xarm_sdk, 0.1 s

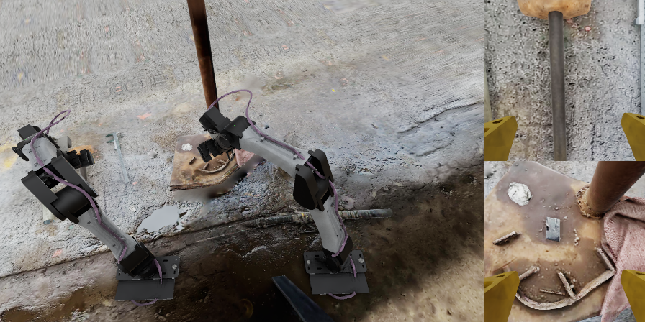R 371 73 167, 45 26 -85, 52 -86 1, 94. L 342 608 109, 33 12 -94, 38 -93 1, 94. Camera -190 -3 916, 56 -1 -83, -3 -100 -1
right.set_servo_cartesian([370.7, 73.2, 166.6, 179.4, -31.5, 31.5])
right.set_gripper_position(843)
left.set_servo_cartesian([341.6, 607.6, 109.0, 179.4, -20.3, 22.3])
left.set_gripper_position(844)

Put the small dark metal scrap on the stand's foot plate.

right.set_servo_cartesian([366.4, 72.5, 194.9, 181.1, -34.9, 30.6])
right.set_gripper_position(847)
left.set_gripper_position(849)
